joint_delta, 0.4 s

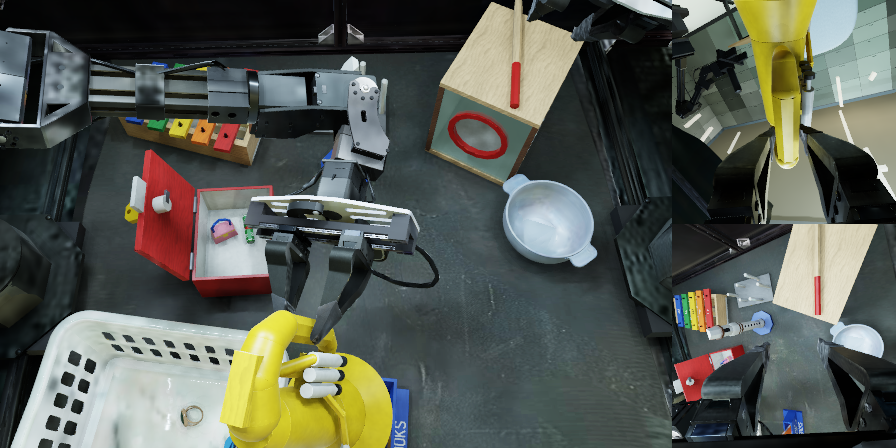R joints -19 -27 13 -19 81 87, 148 -211 332, 43 24 -87, -19 -92 -35, 45. L joints 7 27 -13 -78 106 -56, -154 49 305, -97 23 -12, -25 -92 29, 21. Camera -296 21 770, 45 -1 -89, -2 -100 -1

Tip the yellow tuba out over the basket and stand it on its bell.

R500500500500500500501 L501568413446403419479
